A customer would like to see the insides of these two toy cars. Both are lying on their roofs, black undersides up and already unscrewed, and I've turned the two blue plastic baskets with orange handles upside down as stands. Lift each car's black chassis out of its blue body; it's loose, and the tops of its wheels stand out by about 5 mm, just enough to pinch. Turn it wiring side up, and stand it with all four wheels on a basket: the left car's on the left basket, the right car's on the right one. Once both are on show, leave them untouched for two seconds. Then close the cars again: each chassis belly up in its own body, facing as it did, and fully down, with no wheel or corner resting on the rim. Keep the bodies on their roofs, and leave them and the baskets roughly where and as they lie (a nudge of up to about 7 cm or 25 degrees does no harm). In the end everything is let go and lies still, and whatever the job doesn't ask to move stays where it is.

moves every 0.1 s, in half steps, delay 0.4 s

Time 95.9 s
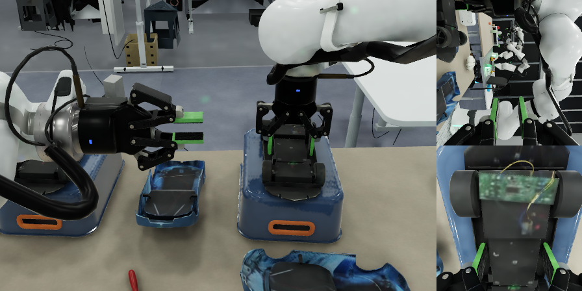C531 R536615434500600500600500493076e590528330 L494577390600501504501400500030e413509291

R500454498
R500480498
R500492498
hold
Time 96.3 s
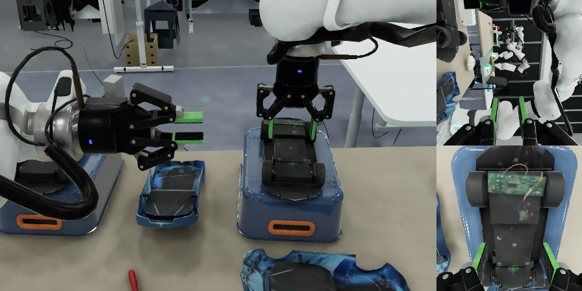C531 R536603434500600500600500493076e590528329 L494577390600501504501400500030e413509291

hold
hold
hold
hold
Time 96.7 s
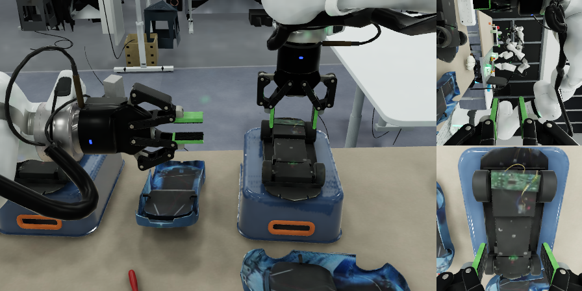C531 R536601434500600500600500493076e590527329 L494577390600501504501400500030e413509291

hold
hold
hold
hold
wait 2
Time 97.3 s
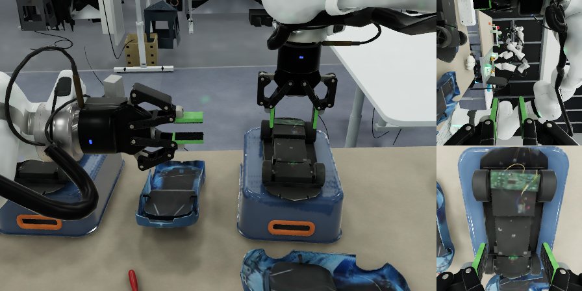C531 R536601434500600499600500493076e591527329 L494577390600501504501400500030e413509291

hold
hold
hold
hold
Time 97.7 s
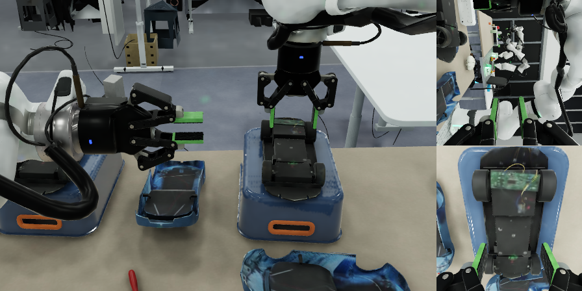C531 R536601434500600499600500493076e591527329 L494577390600501504500400500030e413509291

hold
hold
hold
hold
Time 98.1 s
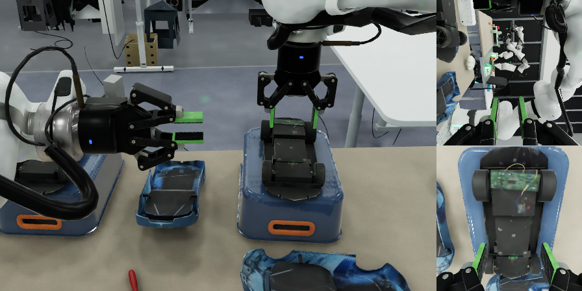C531 R536601434500600499600500493076e591527329 L494577390600500504500400500030e413509291

hold
hold
hold
hold
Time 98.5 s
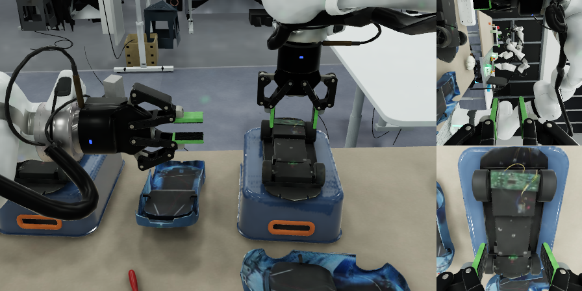C531 R536601434500600499600500493076e591527329 L494577390600500504500400500030e413509291

hold
R500512500
R500526500
R500540502502500500500
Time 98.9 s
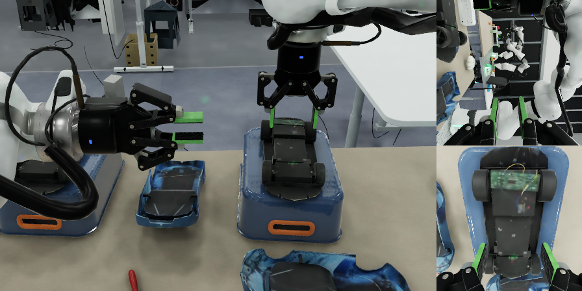C531 R536601434500600499600500493076e591527329 L494577390600500504500400500030e413509291

R498542504
R500534502
R500524502502498498500
R500520502
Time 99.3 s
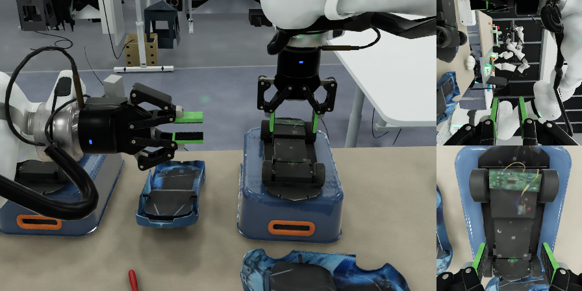C531 R536605434500600499600500493076e590527329 L494577390600500504500400500030e413509291

R500518502
R500518502
R502516502
R500514500
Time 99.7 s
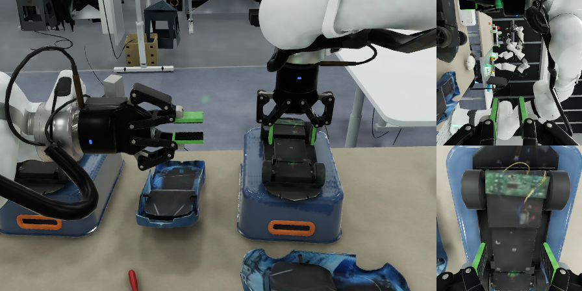C531 R536610434501600500600499494076e590528330 L494577390600500504500400500030e413509291

R500510502
R500508502
R500508502
R500508502502500500460
